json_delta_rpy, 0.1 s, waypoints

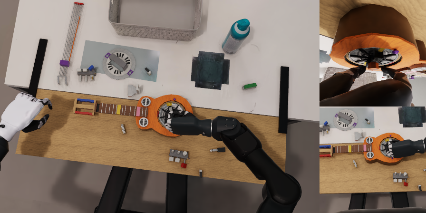R 477 -53 66, 58 43 -69, -60 80 -1, 29, tips -16 94 168, -16 146 178, -33 104 137, -39 104 115, -53 104 115. L 405 331 175, 5 -52 -85, 91 -33 25, 21, tips 42 109 147, 41 159 145, 50 116 106, 63 116 91, 86 113 82. Camera 297 -33 1038, 20 3 -98, 14 -99 0

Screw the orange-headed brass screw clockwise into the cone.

{"right": {"rotation": {"roll": -0.1, "pitch": 0.0, "yaw": 0.4}, "grip": 0.00, "thumb": {"thumb_x": 0.2, "thumb_y": 2.7, "thumb_z": -0.8}, "index": {"index_x": 0.4, "index_y": -5.9, "index_z": -1.1}}, "left": {"position": {"x": 0.2, "y": -1.0, "z": -0.8}, "rotation": {"roll": -0.3, "pitch": -0.1, "yaw": 0.1}, "grip": 0.37, "thumb": {"thumb_x": 0.0, "thumb_y": 0.3, "thumb_z": -0.1}, "index": {"index_x": 0.0, "index_y": -0.1, "index_z": 0.0}, "little": {"little_x": 0.0, "little_y": 0.0, "little_z": -0.1}}}
